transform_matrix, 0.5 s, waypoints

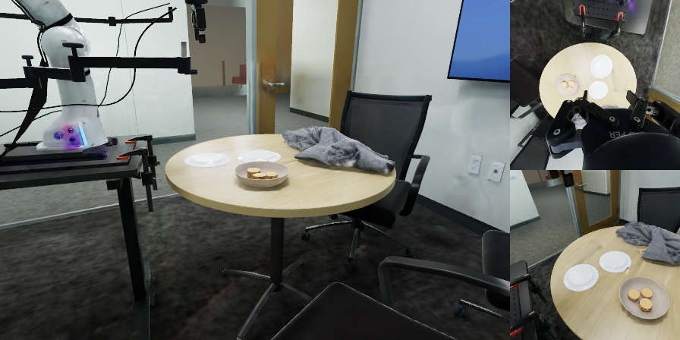R 425 -59 455, 5 14 -99, -5 99 14, 88. Camera 326 -1248 415, 22 91 -34, 97 -24 0
matrix: -0.998 -0.046 0.053 0.425 -0.038 0.990 0.138 -0.059 -0.059 0.136 -0.989 0.455; gripper: 0.088

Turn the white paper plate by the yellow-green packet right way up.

matrix: -0.855 0.519 0.020 0.478 0.519 0.854 0.026 -0.062 -0.003 0.033 -0.999 0.303
